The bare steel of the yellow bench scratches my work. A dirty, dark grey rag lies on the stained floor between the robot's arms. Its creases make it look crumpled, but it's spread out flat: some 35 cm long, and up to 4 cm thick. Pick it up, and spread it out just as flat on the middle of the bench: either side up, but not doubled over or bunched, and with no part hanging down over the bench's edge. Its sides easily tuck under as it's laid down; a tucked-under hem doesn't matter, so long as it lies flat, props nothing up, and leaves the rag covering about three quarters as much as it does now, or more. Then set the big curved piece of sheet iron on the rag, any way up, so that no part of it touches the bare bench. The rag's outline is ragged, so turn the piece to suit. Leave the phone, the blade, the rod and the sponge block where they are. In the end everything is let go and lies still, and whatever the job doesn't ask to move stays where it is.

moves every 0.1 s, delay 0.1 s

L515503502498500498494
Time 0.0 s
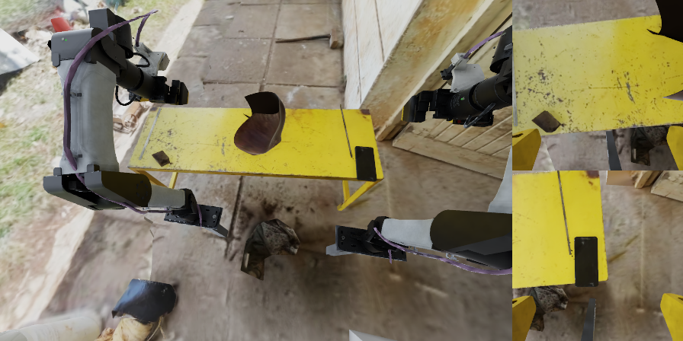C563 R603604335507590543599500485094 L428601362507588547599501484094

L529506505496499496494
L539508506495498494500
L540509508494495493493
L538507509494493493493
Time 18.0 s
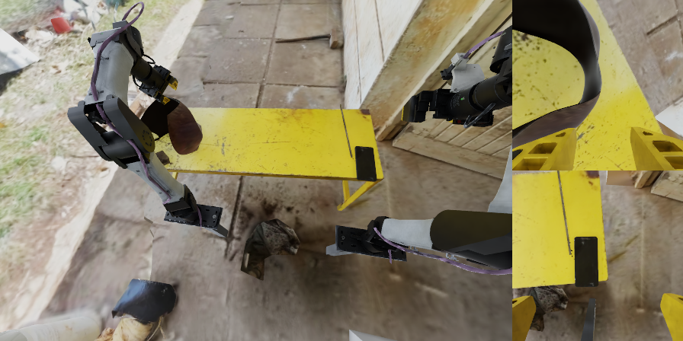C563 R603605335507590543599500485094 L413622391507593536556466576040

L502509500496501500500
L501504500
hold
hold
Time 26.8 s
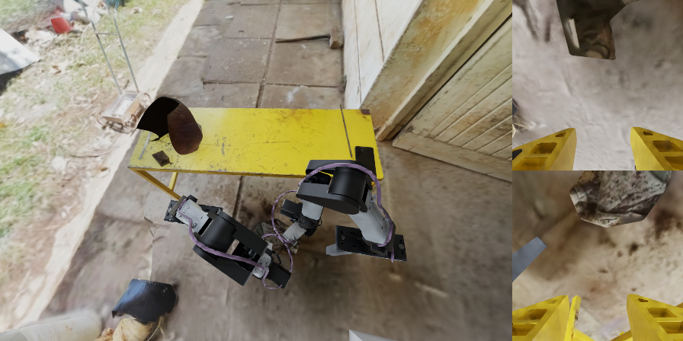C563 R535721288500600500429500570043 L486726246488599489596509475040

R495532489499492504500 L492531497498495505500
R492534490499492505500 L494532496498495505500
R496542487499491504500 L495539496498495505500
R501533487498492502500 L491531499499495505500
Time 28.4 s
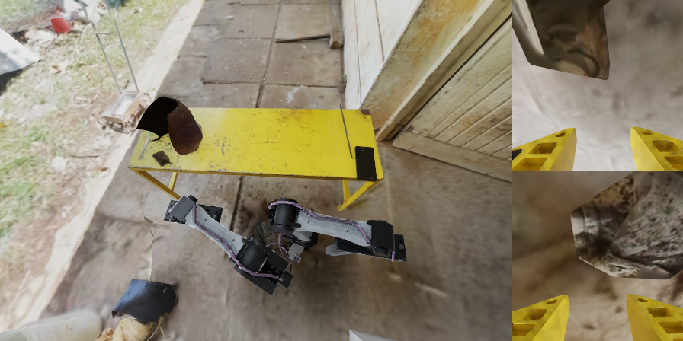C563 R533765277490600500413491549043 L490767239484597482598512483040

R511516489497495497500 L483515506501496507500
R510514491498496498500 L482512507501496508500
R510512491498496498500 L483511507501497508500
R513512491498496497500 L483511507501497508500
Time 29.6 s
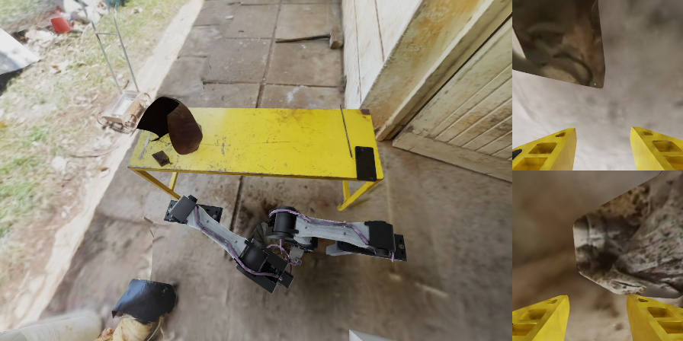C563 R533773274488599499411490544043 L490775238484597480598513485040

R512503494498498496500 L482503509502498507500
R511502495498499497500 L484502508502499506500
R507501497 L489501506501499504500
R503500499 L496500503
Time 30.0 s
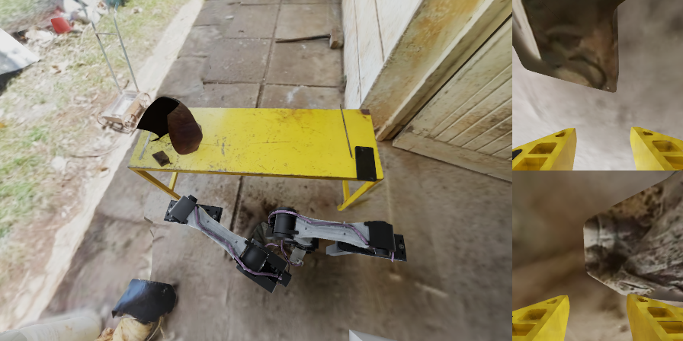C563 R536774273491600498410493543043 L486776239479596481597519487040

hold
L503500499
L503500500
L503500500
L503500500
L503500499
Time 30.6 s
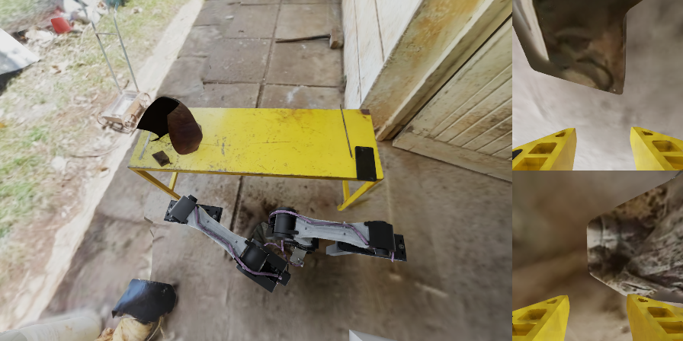C563 R536774273491600497410493543043 L485775240478596481597520487040

L502500499
L502500499
L502500499
L502500499
R502515499500501500500 L504515498500500497500
R504530498500502500500 L507529498500500495500
R504532498 L506531499500500495500
R504530498500503499500 L503531501501500495500
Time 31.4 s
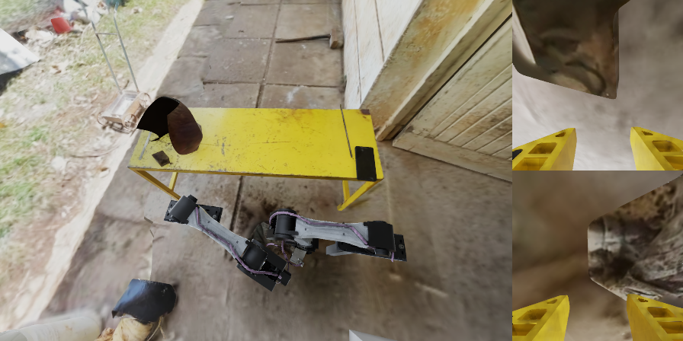C563 R538781272491600497410493543043 L487782239480596479598517487040

R501526499500503500500 L504526501501500496500
R496525499500503501500 L508524498500500495500
R498522499 L507520498500500496500
R500518499 L505517499501500497500
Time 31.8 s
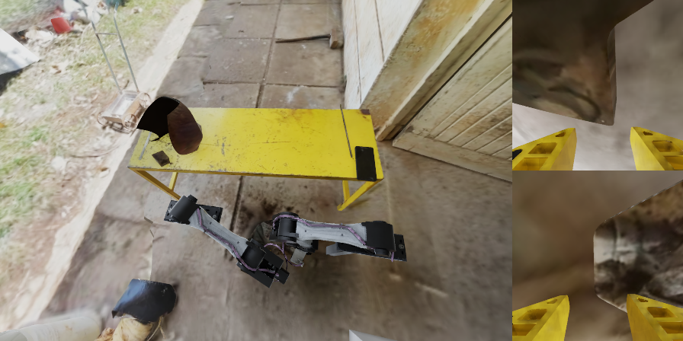C563 R538789272491600497411493545043 L487790240483596479598515487040

R499516499 L504514499
R499513499 L502512500
R499509499 L500508501
R499508499 L499507502
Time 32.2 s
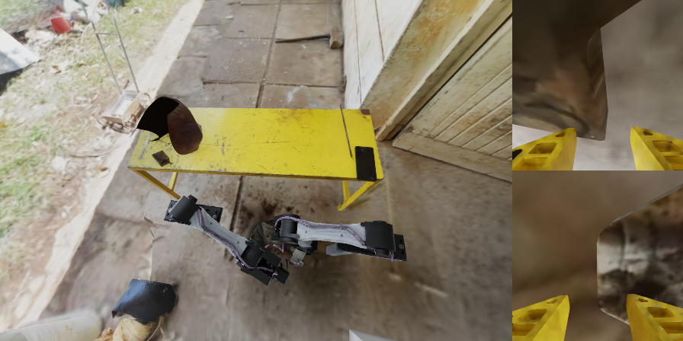C563 R539793272491600497411494545043 L488794239485596478598513487040

R498509499 L498508502
R497511499 L498509502
R499510499 L497509503
R499507499500501500460 L497506503503500500460
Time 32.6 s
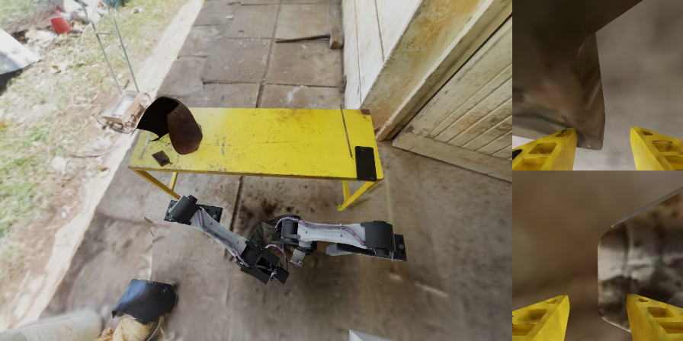C563 R538796272491600497411494545043 L489797239485596478598513487040

R499504499500501500460 L497504503502500500460
R498502500500501500480 L501503502502500498483
R498502500501501500492 L501503502502500498492
R498502500501501500492 L501503502502500498492
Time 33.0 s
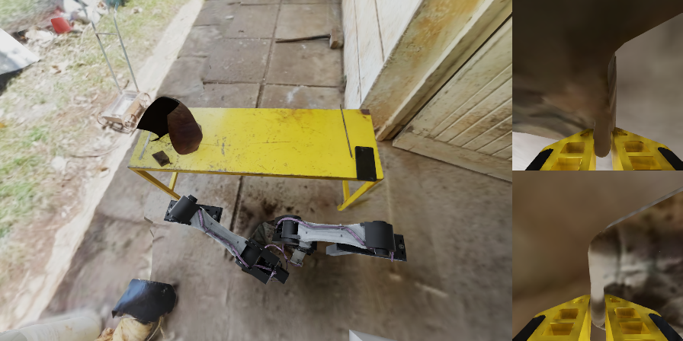C563 R539796272492600497411494545009 L487797239483596479598515488009

R498502500501501500492 L501503502502501498492
R498501501 L501503502
R498500501 L501502502
R498500501 L501502502
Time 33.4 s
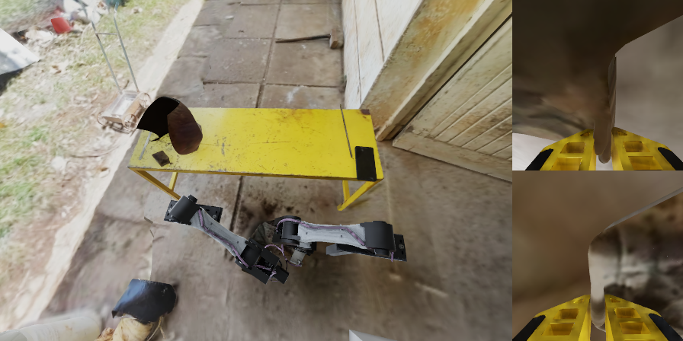C563 R539797272492600497411494546009 L487797239483596479598514488009

R498500501 L502502502
R498500501 L501501502
R498500501 L501501502
R498500501
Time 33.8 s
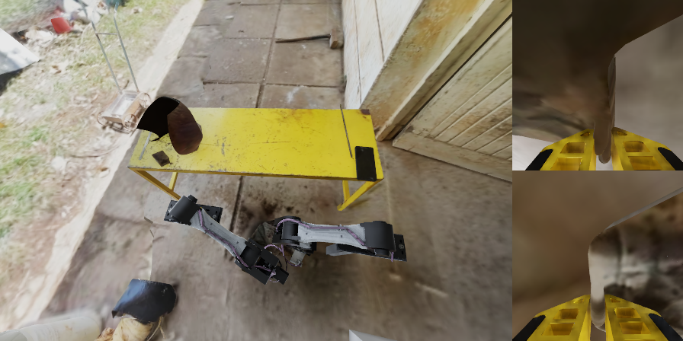C563 R539797272492600497411494546009 L488798239484597480598514488009

R498500501
R498500501
R498500501
R498500501
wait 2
R498485504 L500485504
R497469507 L500470507
R497454511 L502453509
R496446512 L507442503
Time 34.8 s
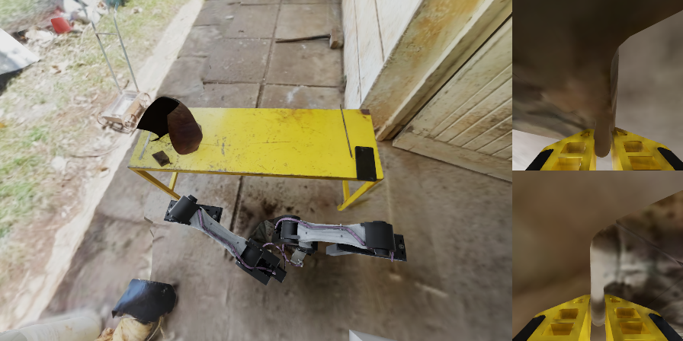C563 R539792273492600498412493548009 L485795243486597483598512486009

R499444511499496500492 L511436500496498501492
R503443509498495499492 L513434500495498500492
R503440512497495499492 L512431503495498500492
R501438514497496500492 L510430505495499500492
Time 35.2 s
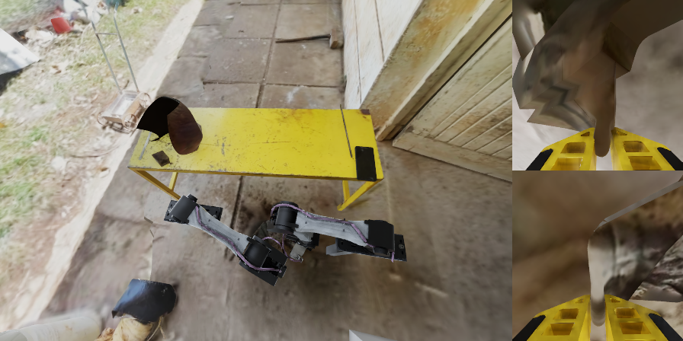C563 R538772279492600500413493549009 L485775249485598485598513487009

R499436517497496500492 L509428509495499501492
R499436517497496500492 L508427511494500501492
R501435519496496499492 L507426514494501501492
R502435520496497499492 L506425517494501500492
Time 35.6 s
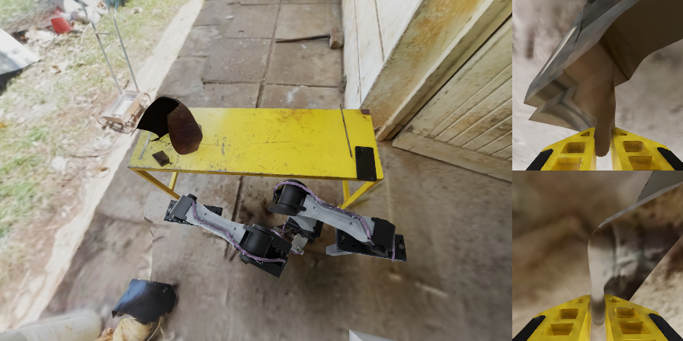C563 R537754286491600502414491550009 L484757255485598485598513487009

R502434520495497499492 L506424518494502500492
R503434519495497499492 L505424520495503500492
R504455508495496499492 L506446510495502500493
R506477497494496499492 L506467501495502500493
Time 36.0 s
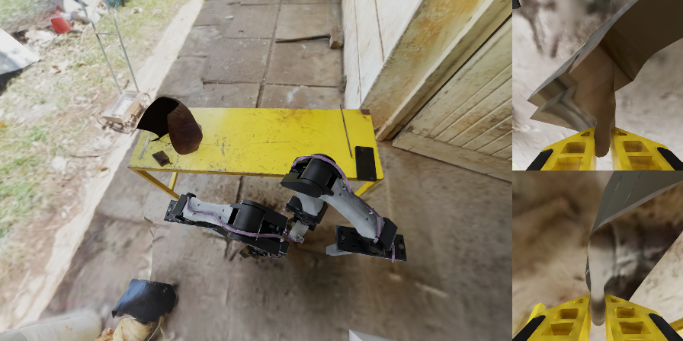C563 R534730298489599504415489552009 L485734265485598484598513487009

R509495488493496498492 L502485493495502501493
R508499487493497498492 L500489491495501502493
R504498490495497500492 L501489491495500501493
R502498491495498501492 L502489491495500501493
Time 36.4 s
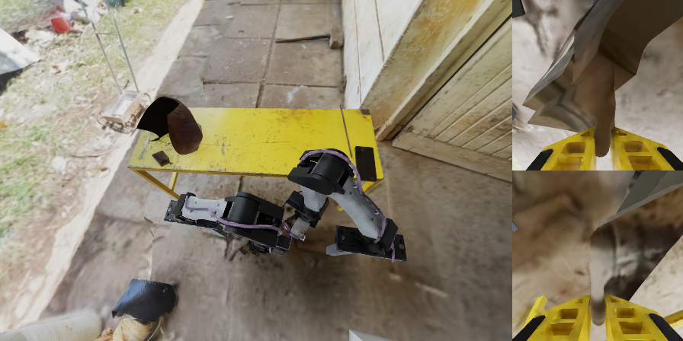C563 R536730297492600501414493550009 L485733266485598485598513484009

R502498493496498501492 L502489491495499501493
R502498494497499500492 L502491492496499501493
R500499497 L502494495
L500498497
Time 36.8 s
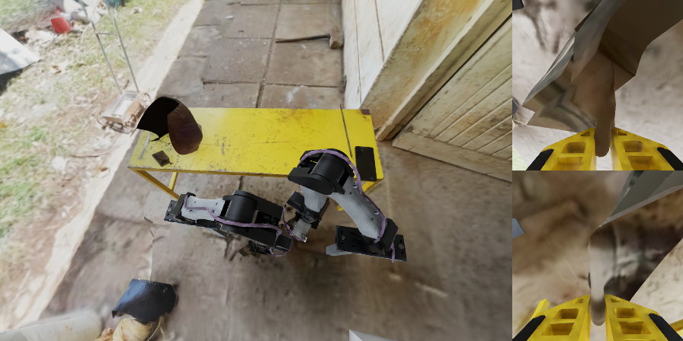C563 R537730294492600497413494549009 L486731264484597481598513484009

R498499502
R498499503
R498499503 L502500499
R498499503 L502500500
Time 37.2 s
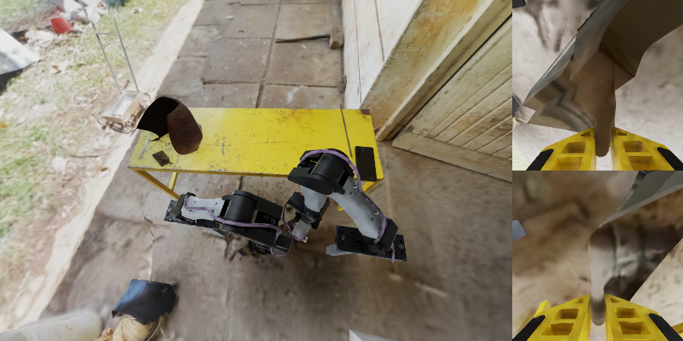C563 R537729294492600496413495549009 L485730264483597481598514484009

R499499502 L502500500
R499499502 L502500500
R499500502 L502500499
L502500499
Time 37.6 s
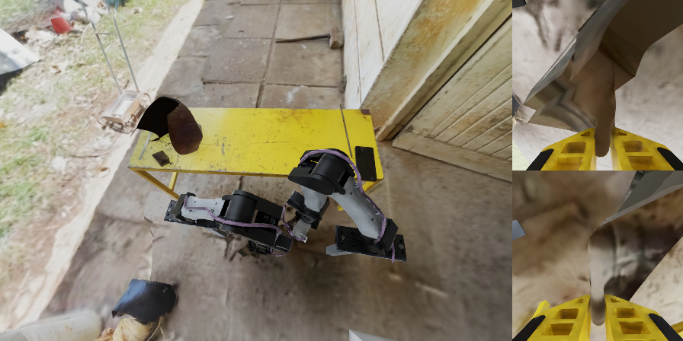C563 R537729294492600497413494549009 L485730264483597481598514484009

L502500500
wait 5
R505479503501505500492 L500480511502505500493
R509457506501510501492 L500459522504510501493
R512439507502514501492 L498441533506514502493
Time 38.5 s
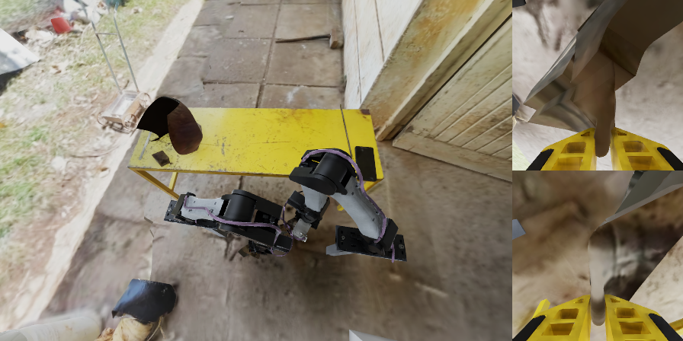C563 R537726295491600498414494550009 L486728264483597481598513483009

R514436508501516500492 L495436541508517504493
R516440504499516498492 L488439545510519506493
R516441501498516498492 L483442546511521508493
R518442498497517497492 L486441546511522507493
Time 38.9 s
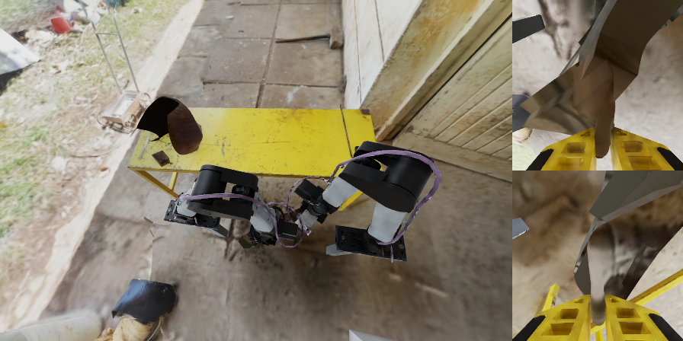C563 R540701300487599505424487564009 L488704276482598489595515472009

R519442496496517496492 L490439546511522506493
R517441497496517495492 L493437545512523505493
R513439498497517496492 L492437545513523506493
R510437497499517497492 L489437545516522507493
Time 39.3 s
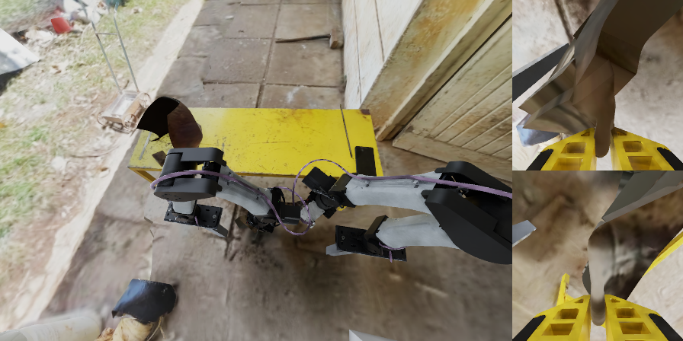C563 R543684301488599509435485574009 L488687286480598499589518459009

R508436496501518497492 L489436546518522507493
R505436496504518497492 L489436545521521506493
R502437496506518496492 L489435545524521505493
R500438497507518496492 L489437546526520504493
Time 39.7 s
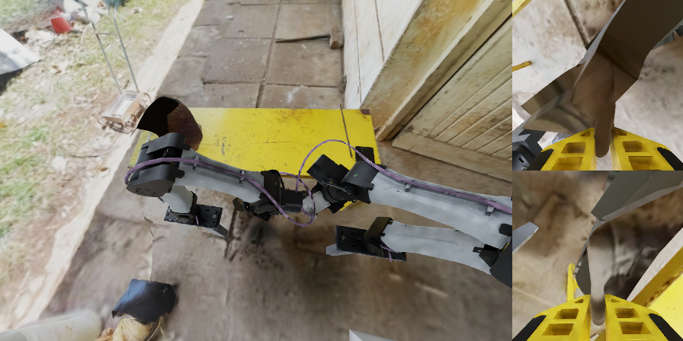C563 R543663302489598516448481583009 L487667297480596517581526447009

R499438499509518496492 L491437546527519503493
R498437504510518496492 L493436549527519502493
R497437507511518496492 L494435551527518501493
R495442519511516496492 L494437558524515501493
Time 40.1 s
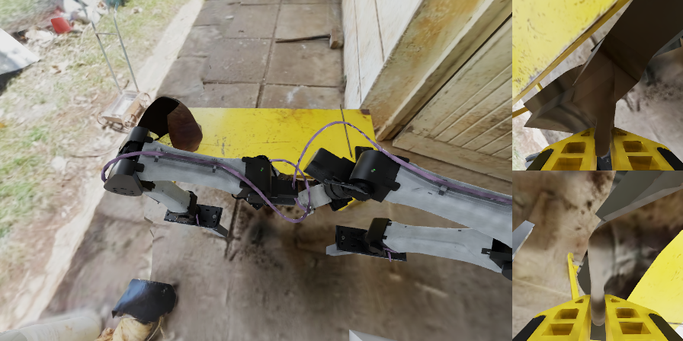C563 R541642301494596526461474588009 L484648308486591540571537441009

R494447529511514495492 L494439562522513501493
R495461537509509495492 L494451560516510502493
R494471542508505496492 L495462555511508503493
R495479544507501496492 L496470550507506504493
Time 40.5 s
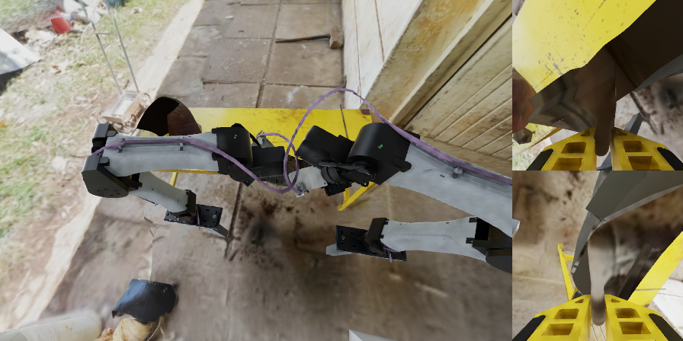C563 R537625311500593536473465590009 L480630326491584553567545441009

R495486533505498497492 L501479536506506503493
R493488536506497497492 L500483535504505502493
R491489540506496497492 L498485537503504502493
R488487549507496497492 L496483544502501501493
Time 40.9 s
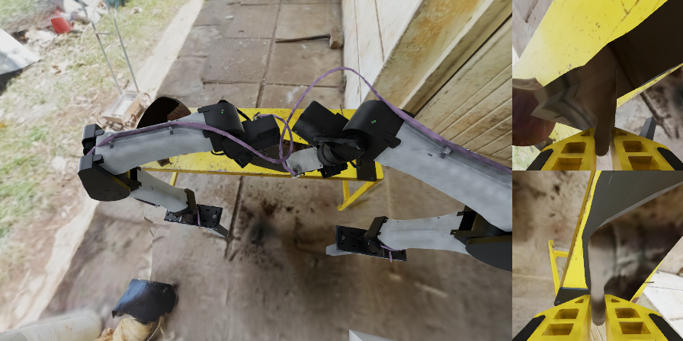C563 R537622319502592538472464589009 L478626335489583554565547440009

R490490540506497498492 L499486534
R490492539507496498492 L500490534500502501493
R490493541507496497492 L499495536498502501493
R487493549508497497492 L497494544498501501493
